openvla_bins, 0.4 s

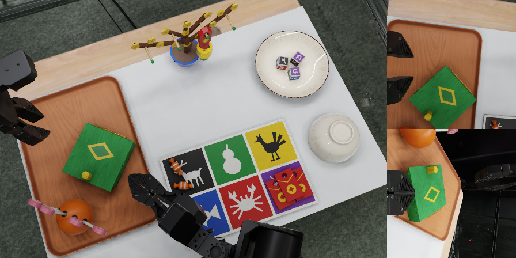R -124 111 807, -71 -42 56, 61 -77 20, 0. L -316 -7 769, 16 19 97, 43 87 -24, 32. Camera 877, 0 -26 -96

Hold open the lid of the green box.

115 149 128 122 129 117 0 128 128 128 128 128 128 74
